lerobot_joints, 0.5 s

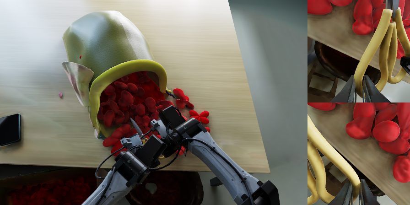R joints 35 100 85 -64 -14 -2, 273 15 154, 1 31 -95, 64 -74 -23, 11. L joints -39 73 63 -64 -8 -69, 219 82 172, 31 -7 -95, 48 -85 22, 12. Camera 61 53 916, 48 1 -88, 3 -100 1
{"right_j1.pos": 35.3, "right_j2.pos": 100.2, "right_j3.pos": 85.3, "right_j4.pos": -63.9, "right_j5.pos": -14.0, "right_j6.pos": -2.5, "right_grip.pos": 12, "left_j1.pos": -38.9, "left_j2.pos": 72.8, "left_j3.pos": 63.2, "left_j4.pos": -63.7, "left_j5.pos": -7.6, "left_j6.pos": -68.7, "left_grip.pos": 12}

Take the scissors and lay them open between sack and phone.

{"right_j1.pos": 33.8, "right_j2.pos": 102.0, "right_j3.pos": 87.3, "right_j4.pos": -65.0, "right_j5.pos": -13.9, "right_j6.pos": -11.1, "right_grip.pos": 0, "left_j1.pos": -34.5, "left_j2.pos": 72.5, "left_j3.pos": 64.4, "left_j4.pos": -66.2, "left_j5.pos": -3.3, "left_j6.pos": -58.9, "left_grip.pos": 0}
